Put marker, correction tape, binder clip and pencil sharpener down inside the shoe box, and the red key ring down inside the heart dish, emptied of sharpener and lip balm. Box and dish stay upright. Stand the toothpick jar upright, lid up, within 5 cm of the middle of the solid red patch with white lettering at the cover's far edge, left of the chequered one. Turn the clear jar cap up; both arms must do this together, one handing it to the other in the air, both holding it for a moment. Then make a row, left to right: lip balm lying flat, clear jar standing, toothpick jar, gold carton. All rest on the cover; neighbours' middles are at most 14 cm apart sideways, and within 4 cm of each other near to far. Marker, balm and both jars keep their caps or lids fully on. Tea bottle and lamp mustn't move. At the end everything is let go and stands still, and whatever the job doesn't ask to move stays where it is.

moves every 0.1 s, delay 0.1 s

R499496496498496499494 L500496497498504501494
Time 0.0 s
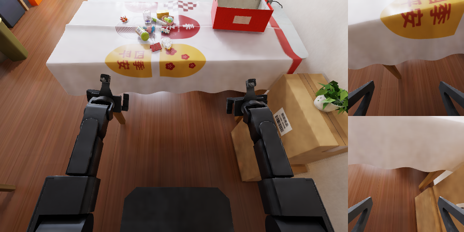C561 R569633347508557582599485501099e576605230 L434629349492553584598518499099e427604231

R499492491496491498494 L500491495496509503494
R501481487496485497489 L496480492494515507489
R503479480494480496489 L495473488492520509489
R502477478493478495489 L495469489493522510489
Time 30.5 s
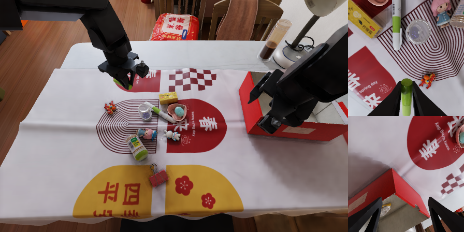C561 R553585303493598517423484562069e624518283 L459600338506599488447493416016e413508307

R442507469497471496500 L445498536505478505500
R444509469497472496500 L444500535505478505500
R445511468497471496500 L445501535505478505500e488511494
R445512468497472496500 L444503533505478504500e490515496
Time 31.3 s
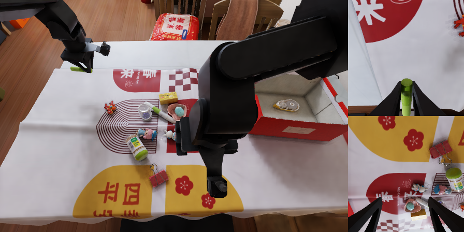C561 R511591281494600505401495491069e572523314 L419606361495600500496500400016e408514305

R447522474497476496500e418518501 L506539502
R449522475498477496500 L506533502
R463528480498486497500 L502521502e506518502
R472532485498493499500 L501514501e503514500
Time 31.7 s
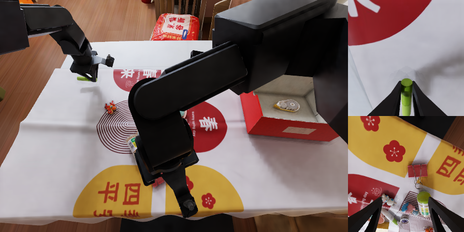C561 R493598272499600502409500458069e545530315 L418619362494600500498500400016e413523308

R487531493 L508508501501498497500
R492528496 L508502502
R496517496 L509502500500500497500
R499509494 L508503499499500497500
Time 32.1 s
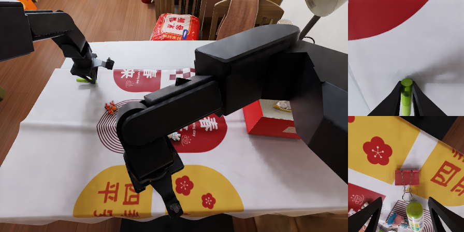C561 R488608271499600501411499454069e540541313 L417621362492600501499500400016e413525308

R499506496 L508503499
R499505497 L508502500
R499505497 L506502500
R498505497 L504502500
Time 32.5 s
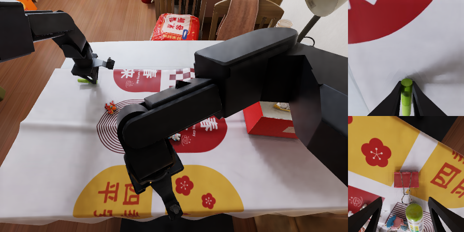C561 R488608270499600501411499454069e540543312 L418622362494600500499500400016e413525308

R498504497 L503502500
R498502497 L503502499
R498501497 L502502499
R498501499 L501502499
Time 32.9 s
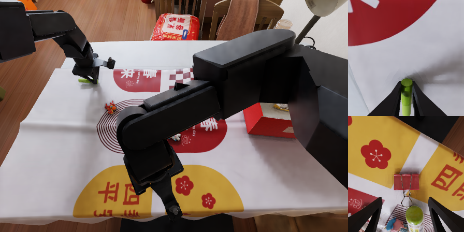C561 R488609270500600500411500454069e539543312 L418622362495600500500500400016e413526308

L502502499
L501501499
L501501499
L501501499
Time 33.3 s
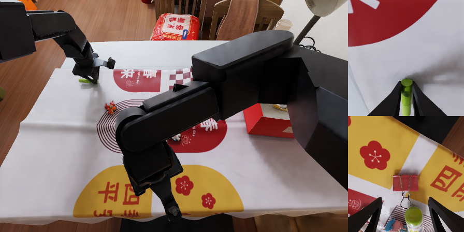C561 R488610269500600500411500454069e539544312 L419622362495600500500500400016e413526308

L501501499
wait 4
R500509499 L501501499500500500520
R500518499 L501501499500500500520
R503523495 L500499500500500499513
R505523496e499502499 L499495504
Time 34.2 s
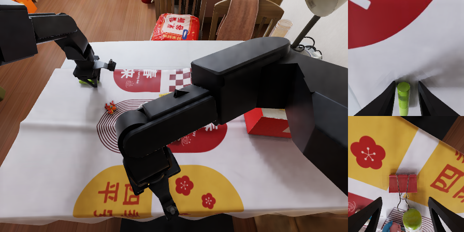C561 R486614270498600501411499454069e539546311 L419623361495600499499499400034e413527308

R506521498e496491502 L499488504
R508519506 L499480503
R500500500500500500500 L500500500500500500500 B500500500
R500500500500500500500 L500500500500500500500
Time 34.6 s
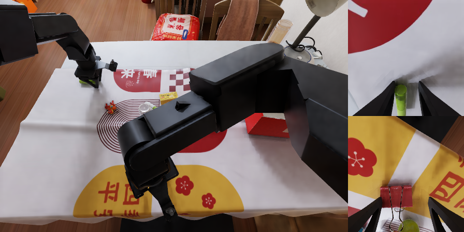C561 R485618269497600500412498453069e538549310 L421623360496600497498497400035e413527308

R502498500 L494498500
R502497501 L494498501
R502498499 L494498501
L494498501
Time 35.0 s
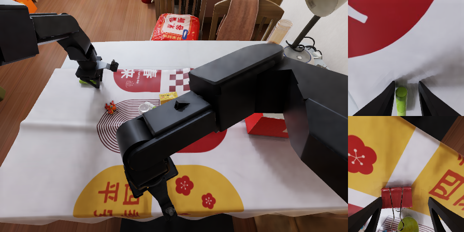C561 R485618269497600501412498452069e538549310 L422623360496600497498497400036e414527308

L494498501
L494498501
R505499504499502499509 L494491503501499501506
R509498509500503497509 L495484504501499500506
R508501510500503497505e500480507 L498472506502499498500
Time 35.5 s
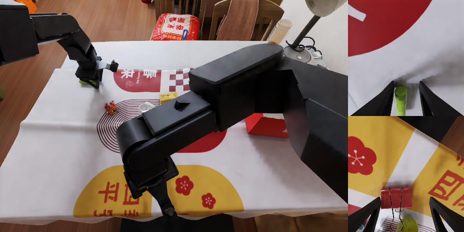C561 R485617268498600500412498453075e538548310 L421623359495600496498496400039e413526308

R506506510500504499500e498475508 L497462508504498497500
R512509515504501496500 L496457510505499496500
R507510507 L497461507505500496500
R505511502e491486502 L500475505503500497500
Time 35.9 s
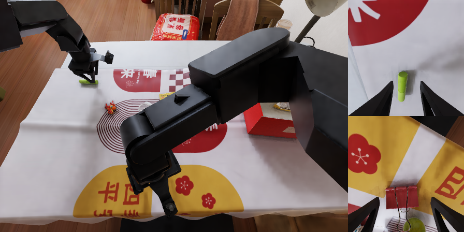C561 R486619271499600500410499456077e537543312 L421614360498600498500498400041e409521306

R504512502e490485502 L501485504
R507505507502498497500 L500490505
R502501506 L500490506
R501500505502499499494 L500490506
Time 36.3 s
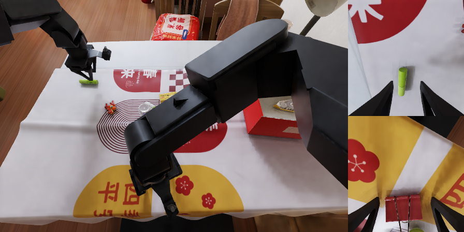C561 R487622270500600498410499456077e535540312 L421611360500600498500498400041e407519305

R501500504502499499494 L500490506
R501500504502499500489 L500491505
R501500504501499500489 L499494503
R501499504501500499489 L499498500
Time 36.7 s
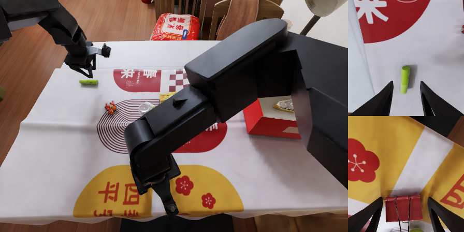C561 R487623270500600498410499456065e535540312 L421609361500600500500500400041e407518305

R501499502501500500489
R500500498499500500489
R500500499500500500489
R500500499500500500489
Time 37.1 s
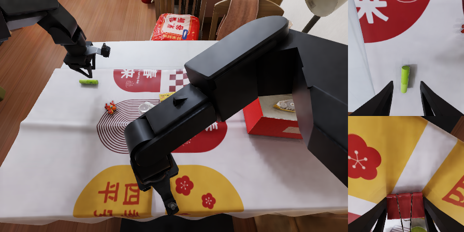C561 R487623271500600499410500456051e535539312 L421609361500600500500500400041e406518304

R500500499500500500494
R500500499500500500494
R499500498499500500494
R500500498499500500505
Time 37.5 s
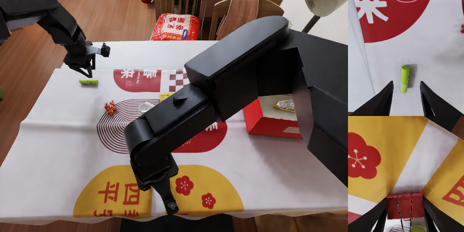C561 R487623271500600499410500456051e535539312 L421609361500600500500500400041e406518304

hold
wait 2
R500488500
R501475501
R507462508500506503500
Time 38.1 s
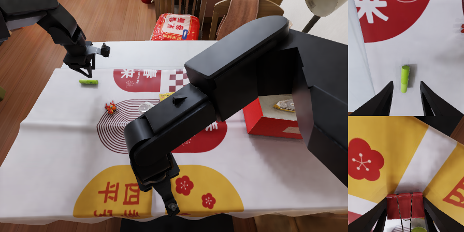C561 R488621270502600498410501457051e536538313 L421609361500600500500500400041e406518304

R515457515500511504500e528455513
R531467525499518505500e551456513
R543474535501521504500
R549481528496525504500
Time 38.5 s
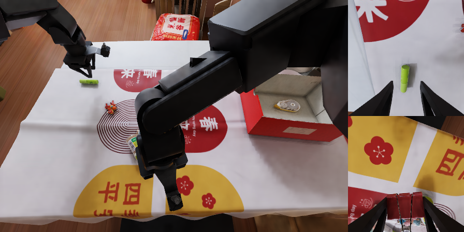C561 R494606277495600498404495474051e547524316 L421609361500600500500500400041e406518304

R545480524496525505500
R542477528498525506500
R542477528498526506500
R544478527497526506500 L507498491501504502522
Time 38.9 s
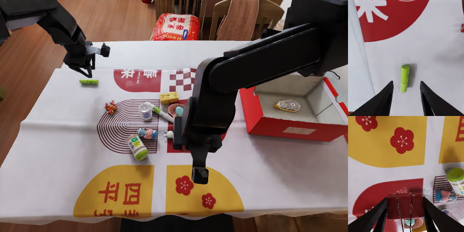C561 R511599286488599495401488510051e577519313 L421609361500600500500500400041e405518304

R543478527498526506500 L514497481502507503522
R543479529498527506500 L529494462501514502512
R544481529498526506500 L537494450501519503500
R545483531498527506500 L545493443501522503500
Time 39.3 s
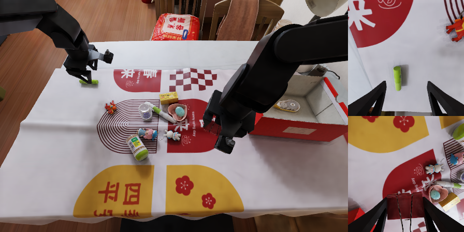C561 R527592296478598496412482544051e603513302 L425606353494600504490504401062e399515300

R546485534498528505500 L546494440500523504500
R547488537498529505500 L544495438500523505500
R547490538499529505500e538501458 L543495439500523505500e496504496
R549494537498530505500e534504459 L541494439500523505500e500506501
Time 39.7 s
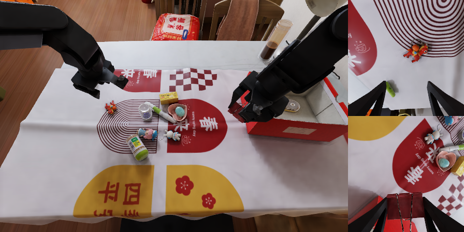C561 R543588306470596500435479573051e621510287 L440602333487598512462506408063e394513295

R549498535497530506500 L543495439500522503500
R551503531496529505500 L543499436499522504500
R552501533497529505500 L544500434498523505500
R551502531497529505500 L546500433498525505500
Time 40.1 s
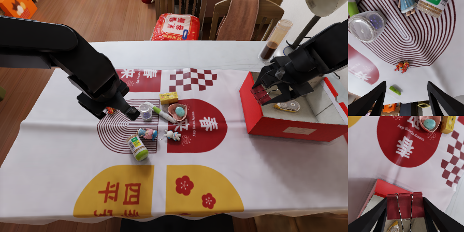C561 R560586319465593509467479592051e631511274 L454597314482596522440507421063e397513297

R552503531497528504500 L543500434498524506500
R545512524497523503500 L537504440497521505500e559507535
R539522520498519502500 L533508447498519504500e564506532
R526542508497512501500 L516515468499514505500
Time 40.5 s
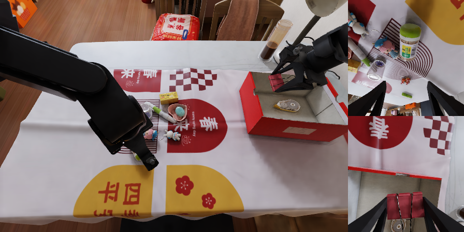C561 R574588330463591518499481598051e634512269 L469596292482594528421503439063e413516308

R520556503498507500500 L508523484498510502500
R513559496497503499500e496530507 L497531494497502502500
R505554496497501499500e494530510 L495535498497499503500e505523501
R499534501 L496524502499498502500e505513501
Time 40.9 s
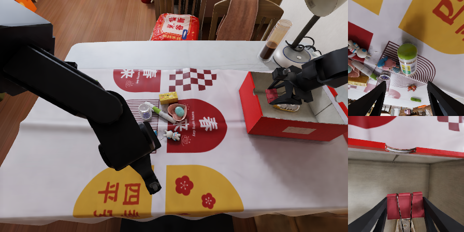C561 R580608331463591518507483598051e633520271 L473602287484594530414502449063e423521312

R503520504 L497513500
R504507505 L499507498
R504504502 L499507498
R503503500 L499507498
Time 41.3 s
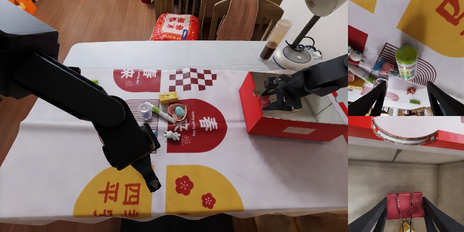C561 R580614331463591518508484598051e632524273 L472605288483594530415502448063e423523312

R503502501 L499507498
R503502501 L500506498
R503502501 L501504498
R502502501 L501502499
